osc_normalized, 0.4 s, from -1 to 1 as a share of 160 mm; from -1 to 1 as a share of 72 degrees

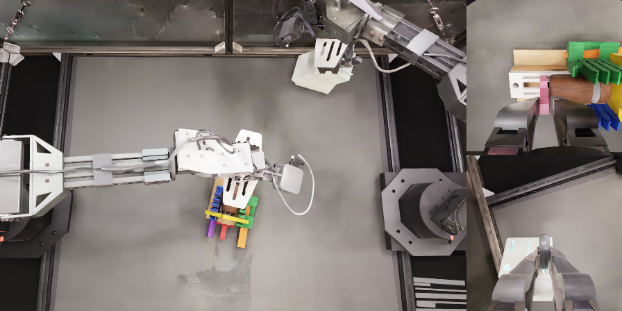R 320 -264 155, -13 -47 -87, -95 32 -3, 10. L 82 -22 101, 1 -1 -100, -97 23 -1, 9. Camera -3 0 769, 18 -2 -98, 0 -100 2

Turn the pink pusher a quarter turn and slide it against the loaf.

[0.000, 0.000, 0.000, 0.000, 0.000, 0.000, 1.00, -0.001, -0.003, -0.001, 0.000, 0.000, 0.000, 1.00]
